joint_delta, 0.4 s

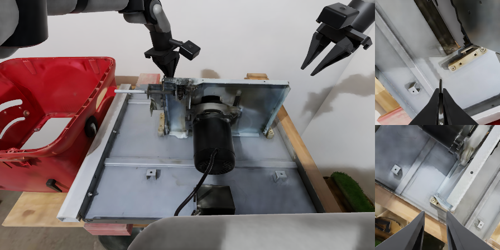R joints -87 71 -70 -90 31 -24 -88, 448 -226 419, -10 43 -90, 85 51 15, 24. L joints -93 22 -88 -51 22 -18 -76, 581 109 324, -4 -13 -99, -83 56 -4, 4. Torso joints 707. Base. Camera 62 63 629, 70 -1 -71, -2 -100 0

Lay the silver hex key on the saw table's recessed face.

R500500500500500500500501 L454481487450435444574496
